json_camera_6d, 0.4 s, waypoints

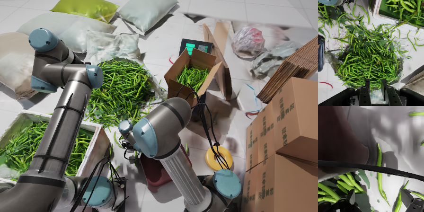R -160 288 1206, 8 57 82, -100 6 6, 88. L -370 -166 853, -2 13 99, -100 5 -3, 25. Camera 1228, 0 -57 -82
{"right": {"position": [-0.160, 0.288, 1.206], "rotation": [0.019, 0.817, -0.576, -0.996, 0.064, 0.057], "gripper": 0.088}, "left": {"position": [-0.370, -0.166, 0.853], "rotation": [0.051, 0.990, -0.132, -0.999, 0.048, -0.026], "gripper": 0.025}}

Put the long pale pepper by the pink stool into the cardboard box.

{"right": {"position": [-0.164, 0.298, 1.208], "rotation": [0.006, 0.823, -0.568, -0.997, 0.045, 0.055], "gripper": 0.088}, "left": {"position": [-0.370, -0.166, 0.853], "rotation": [0.052, 0.990, -0.132, -0.998, 0.049, -0.026], "gripper": 0.024}}
